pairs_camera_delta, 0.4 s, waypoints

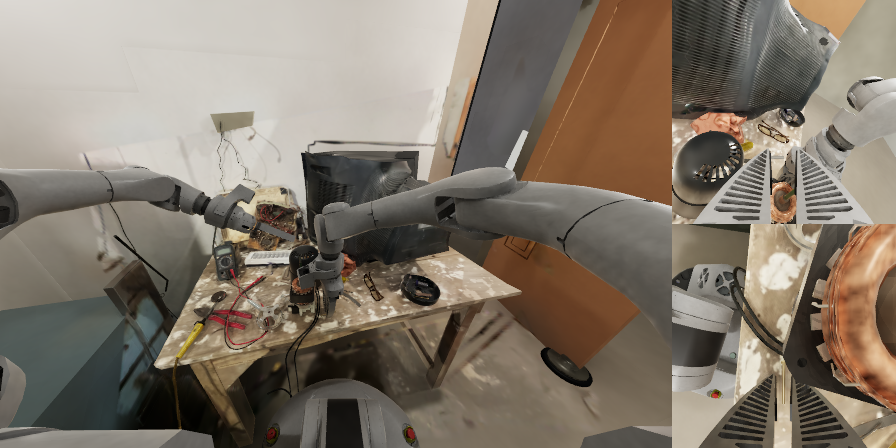R -27 302 671, -3 89 46, -34 -44 83, 17. L -151 44 626, 87 38 33, 37 -5 -93, 29. Base. Camera 589, 1 -89 -45

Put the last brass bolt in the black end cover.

R: position x=+0 y=+1 z=+0 rotation rx=-0.2 ry=+0.0 rz=+0.0 grip=-14 | L: position x=+0 y=+0 z=+0 rotation rx=-0.1 ry=+0.0 rz=+0.0 grip=+1 | base forward=+0 left=+0 turn_left=+0.0
